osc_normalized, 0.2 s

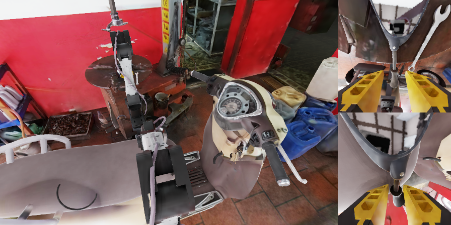R 74 -62 41, 34 8 -94, 94 2 35, 28. L 4 660 71, 0 1 -100, 99 13 0, 42. Camera -31 -416 718, 22 68 -70, 95 -31 0

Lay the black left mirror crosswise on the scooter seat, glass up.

[-0.020, -0.006, 0.062, 0.007, -0.002, 0.000, 0.40, 0.000, 0.000, 0.000, 0.000, 0.000, 0.000, 0.12]
